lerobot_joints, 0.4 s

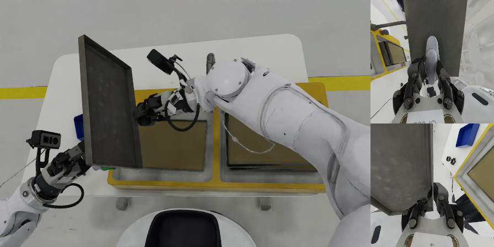R joints -23 -55 -3 -71 53 -18 49, 440 18 297, -8 95 -31, 23 -29 -93, 3. L joints 108 -49 -66 -109 -26 -32 -21, 347 93 345, 59 -77 23, -23 12 97, 23. Camera 145 -211 867, 42 17 -89, 4 -98 -17
{"right_j1.pos": -23.4, "right_j2.pos": -55.3, "right_j3.pos": -3.0, "right_j4.pos": -70.7, "right_j5.pos": 53.4, "right_j6.pos": -18.1, "right_j7.pos": 49.3, "right_grip.pos": 2, "left_j1.pos": 108.0, "left_j2.pos": -49.4, "left_j3.pos": -66.5, "left_j4.pos": -109.2, "left_j5.pos": -26.2, "left_j6.pos": -31.6, "left_j7.pos": -20.5, "left_grip.pos": 20}

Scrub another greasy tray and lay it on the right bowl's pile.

{"right_j1.pos": -23.4, "right_j2.pos": -55.4, "right_j3.pos": -3.0, "right_j4.pos": -70.7, "right_j5.pos": 53.4, "right_j6.pos": -18.1, "right_j7.pos": 49.2, "right_grip.pos": 0, "left_j1.pos": 99.4, "left_j2.pos": -51.1, "left_j3.pos": -66.1, "left_j4.pos": -104.3, "left_j5.pos": -30.5, "left_j6.pos": -27.9, "left_j7.pos": -24.4, "left_grip.pos": 0}
